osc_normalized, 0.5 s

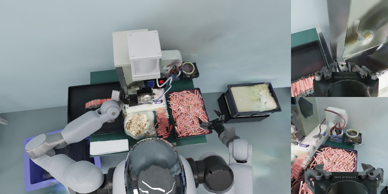R 308 -347 185, 80 20 -56, 26 -97 3, 102. L 505 98 98, 57 -24 -79, -36 -93 3, 31. Camera -6 12 1288, 38 -3 -92, -11 -99 -2

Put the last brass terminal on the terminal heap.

[0.000, 0.000, 0.000, 0.000, 0.000, 0.000, -1.00, 0.007, 0.001, -0.009, -0.003, 0.007, 0.003, 1.00]
